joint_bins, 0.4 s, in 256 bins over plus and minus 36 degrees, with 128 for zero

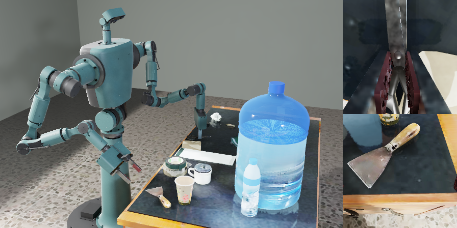R joints 69 -84 71 131 -18 -61 -157, 323 -421 100, 78 0 -63, -2 -100 -3, 86. L joints -105 -121 112 -91 24 117 -46, 422 216 29, 0 1 -100, 44 -90 -1, 10. Camera 948 -1674 871, -32 88 -34, 94 34 0

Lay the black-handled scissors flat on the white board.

128 128 128 128 128 128 128 255 123 126 129 122 129 140 129 0
